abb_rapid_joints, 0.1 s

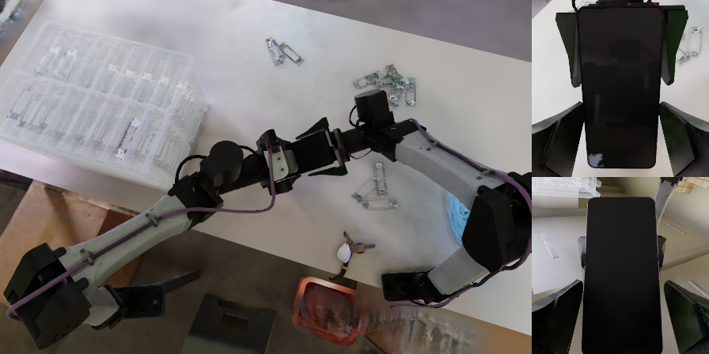R joints 20 114 75 -19 -76 112, 326 -96 206, -21 96 -20, -94 -25 -21, 86. L joints -50 107 73 20 22 18, 318 -60 203, 30 -93 -23, -94 -25 -22, 77. Camera 126 12 788, 25 -1 -97, -6 -100 0
T_ROB_R: MoveAbsJ [20.2,113.5,75.2,-18.5,-76.5,111.5], vmax, fine, tool0;
T_ROB_R: g_MoveTo 85.7;
T_ROB_L: MoveAbsJ [-50.0,107.5,73.4,19.7,21.5,18.1], vmax, fine, tool0;
T_ROB_L: g_MoveTo 76.5;

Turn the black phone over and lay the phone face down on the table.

T_ROB_R: g_MoveTo 86.5;
T_ROB_L: MoveAbsJ [-50.0,107.7,73.1,20.2,21.5,17.9], vmax, fine, tool0;
T_ROB_L: g_MoveTo 35.0;
